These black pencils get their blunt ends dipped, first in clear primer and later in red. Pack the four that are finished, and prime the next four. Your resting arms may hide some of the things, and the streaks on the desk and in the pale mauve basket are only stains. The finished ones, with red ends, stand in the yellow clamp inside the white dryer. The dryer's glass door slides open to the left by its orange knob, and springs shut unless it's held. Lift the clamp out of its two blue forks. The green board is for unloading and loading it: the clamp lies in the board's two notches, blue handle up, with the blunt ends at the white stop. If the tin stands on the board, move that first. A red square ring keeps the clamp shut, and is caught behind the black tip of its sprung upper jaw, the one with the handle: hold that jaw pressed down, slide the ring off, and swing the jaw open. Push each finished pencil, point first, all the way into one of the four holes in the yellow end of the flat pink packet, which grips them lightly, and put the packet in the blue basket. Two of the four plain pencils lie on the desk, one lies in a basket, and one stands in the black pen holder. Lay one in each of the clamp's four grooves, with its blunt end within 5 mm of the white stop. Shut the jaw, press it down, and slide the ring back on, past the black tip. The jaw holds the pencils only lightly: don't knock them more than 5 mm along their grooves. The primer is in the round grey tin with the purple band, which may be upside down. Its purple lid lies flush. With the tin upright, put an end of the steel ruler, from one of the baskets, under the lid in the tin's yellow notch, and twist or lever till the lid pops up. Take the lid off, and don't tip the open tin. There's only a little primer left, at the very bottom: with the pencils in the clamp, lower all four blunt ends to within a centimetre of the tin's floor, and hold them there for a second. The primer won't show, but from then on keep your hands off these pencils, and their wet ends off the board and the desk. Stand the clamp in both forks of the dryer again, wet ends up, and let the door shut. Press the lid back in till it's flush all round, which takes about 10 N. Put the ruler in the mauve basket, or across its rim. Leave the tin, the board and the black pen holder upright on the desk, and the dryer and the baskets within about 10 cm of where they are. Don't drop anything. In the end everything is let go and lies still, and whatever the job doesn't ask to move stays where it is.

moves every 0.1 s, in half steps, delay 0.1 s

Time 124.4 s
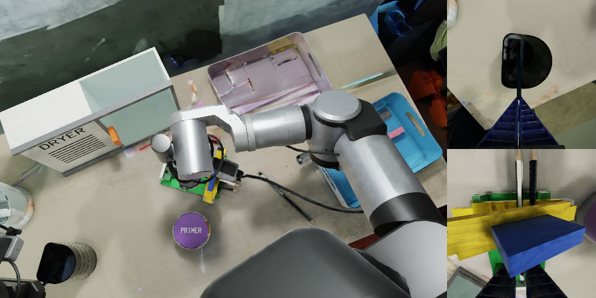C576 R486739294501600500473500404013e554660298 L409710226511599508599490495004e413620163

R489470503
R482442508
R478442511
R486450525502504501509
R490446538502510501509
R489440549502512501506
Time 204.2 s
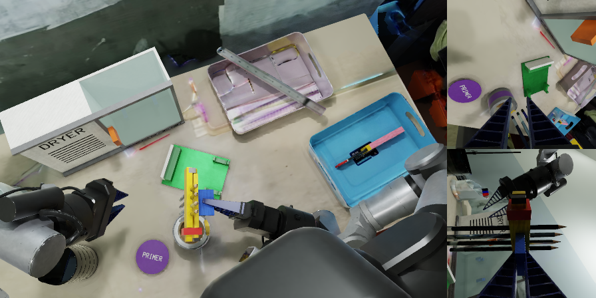C576 R493692270406473520529405509012e607673278 L450706273523591533533460586025e411638189

R500502500403472519490e504486514 L499494527520518525500
R501498498402472521490e505482516 L498494529520518525500e503512506
R501500503404472520490 L500494530519518527500e504516509
R500500500403472522490 L501494528519518527500
R501500503404472520490 L501494528519518529500
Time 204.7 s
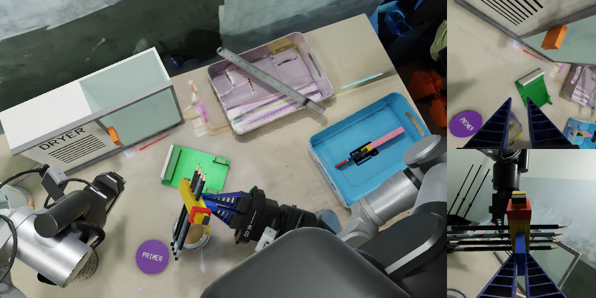C576 R494692270406473521530466589012e606670282 L448705282505587549559457569025e411640191

R502500501404472520490 L501494528519518529500
R501500503404472520490 L501494528516518529500
R500500500402472521490 L499494527515516531500
R502500501404472520490e501492507 L500494530515516531500
R502502501404472520490e503494504 L501494528515516531500
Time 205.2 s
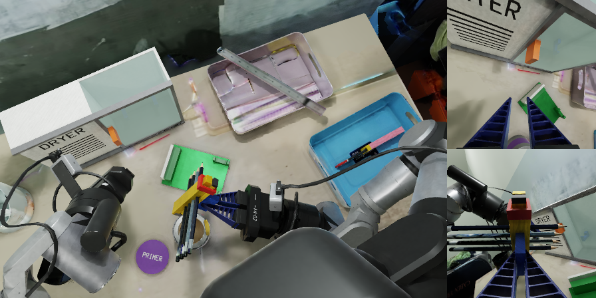C576 R494691270406473521505549587012e603667287 L446704288492579561577466555025e413643194

R502504505404474520490 L499494527515516531500
R501502503404472520490 L501494528512516532500
R500502500448484512490 L502498517506508517500
R500502500489496503490e509504491 L501496514507506516500e509518509
Re515504485 L495494518509508521500
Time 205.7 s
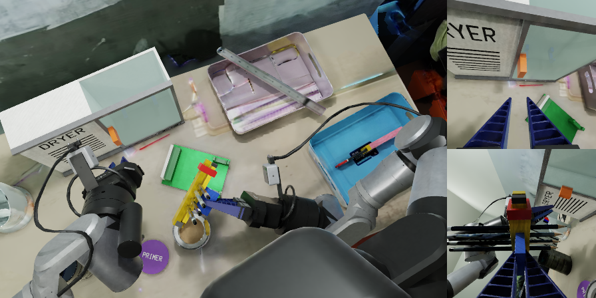C576 R494692270406473520480592534012e602666289 L445702295480568571589483542025e415647199

R501502503 L501502514505508519500
L500500509503504511500
L500498509503504511500
L498494512506504515500
L499498513506506515500
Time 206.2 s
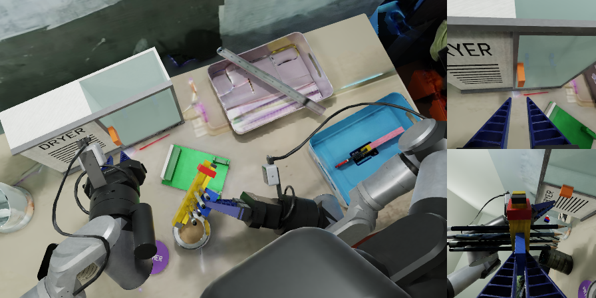C576 R494692270406473520481592534012e603666287 L445703298475562575593493537025e416650201

L498498512504506514500
L498496512504504514500
L498496508502502508500
hold
hold
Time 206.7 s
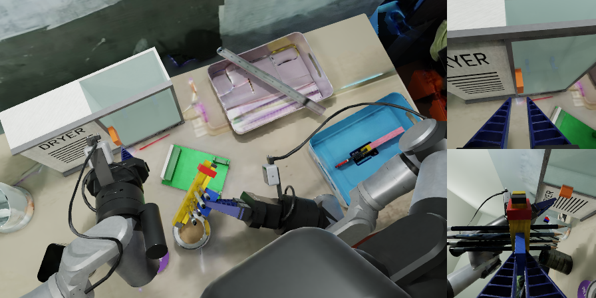C576 R494692270406473521481592534012e603666287 L445703300472558577594500534025e418651203

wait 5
L496510516
L490522531
R483508518489510496490 L486528538
R466518536476518494490 L485528540
R457518540473522494490 L480524532
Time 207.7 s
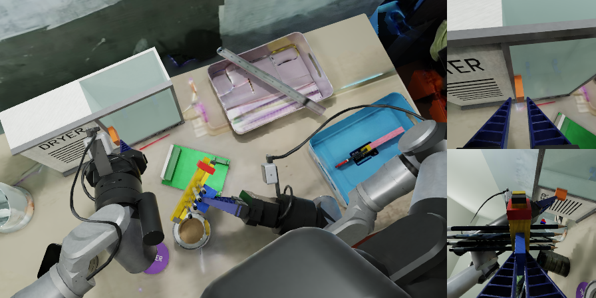C576 R492694273406477527485594530012e603668286 L443707306472558577594500534025e419652205

R458520543473522494490 L478522524
R457522545475524495490 L459512500
R456524547478526495490 L447504480
R457526545481524494490 L430502466e476488441
R461526545483524493490 L434502466e478488440
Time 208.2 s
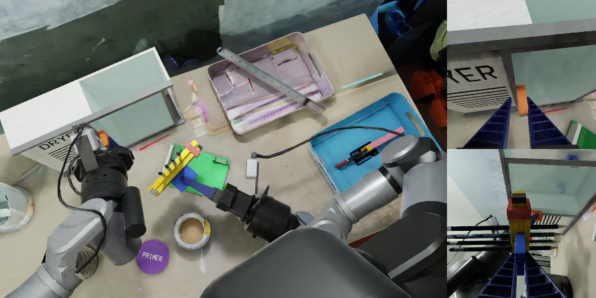C576 R481700285414491550495599510012e596676281 L433710307472558577594500534025e417651202

R473518533489518496490e478528474 L448502474
R470518534489518496490e474530472 L448502474
R465528542486522492490 L441500470
R470516534489518496490 L447502473
R472518535489520494490 L447502475
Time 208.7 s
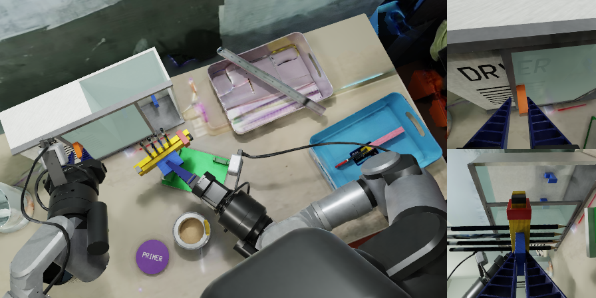C576 R472707295425504566503600497012e586684275 L418710300472558577594500534025e413646190

R465524542488522493490 L440502472
R467516534490518497490 L440502472
R479514530495512497490 L451500477
R483514523495508497490 L459500479
R485512519496508498490 L458500481e498496474
